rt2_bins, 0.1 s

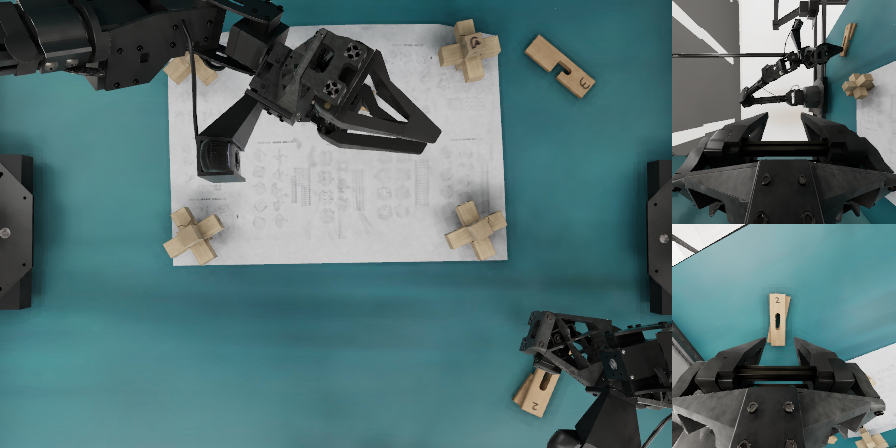R -146 -260 43, -24 10 -96, 40 92 -1, 47. L 82 -59 233, -50 -87 0, 0 0 -100, 56. Camera -4 6 698, 2 0 -100, 1 -100 0

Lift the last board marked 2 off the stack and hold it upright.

0 128 128 126 128 128 128 65 128 128 128 128 128 128 29
